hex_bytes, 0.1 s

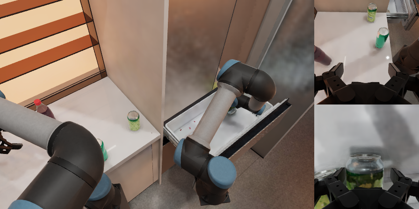R 540 1239 961, 2 100 4, -90 3 -44, 84. L -532 703 409, 49 79 38, 62 0 -79, 85. Camera 1312, 0 78 63, 100 0 0

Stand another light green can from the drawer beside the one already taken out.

8037E78027FF7FF7F177E800800800800800800004
